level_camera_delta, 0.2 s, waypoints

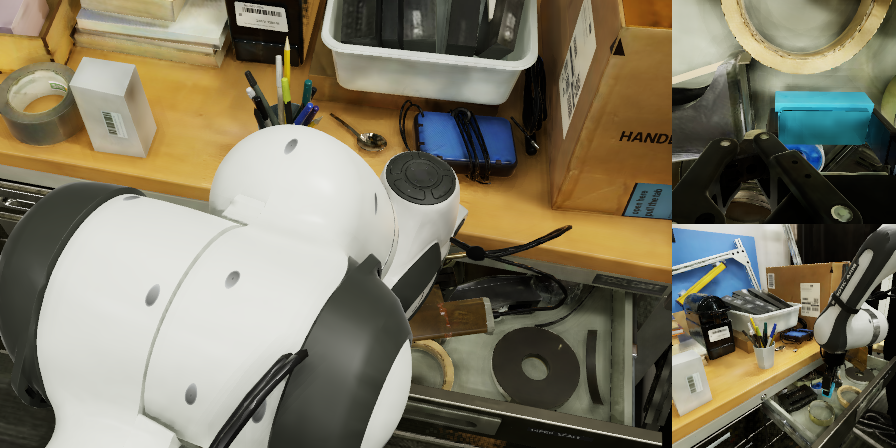R 79 952 484, -3 100 7, -99 -1 -14, 63. Camera 839, 0 84 55, 100 0 0

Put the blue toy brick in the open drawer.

R502512500502500499460
